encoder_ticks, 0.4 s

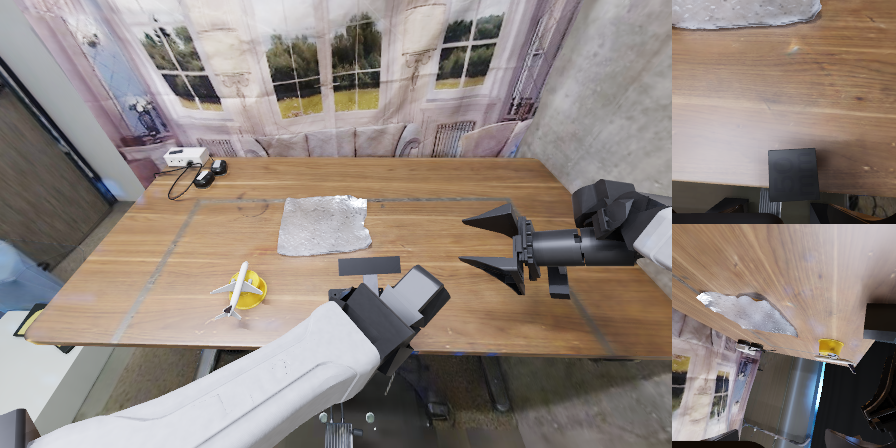R joints -17 106 89 -58 -54 92, 412 -203 219, 38 74 -56, -93 30 -23, 74. L joints -50 104 79 -44 -27 -48, 289 -20 85, 56 4 -83, 6 -100 -1, 74. Camera 112 24 572, 69 2 -72, 1 -100 -1
1856,3253,3061,1386,1429,3092,74,1477,3229,2950,1551,1739,1499,74

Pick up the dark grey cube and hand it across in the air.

1856,3253,3059,1389,1430,3092,74,1464,3250,2985,1514,1730,1467,74
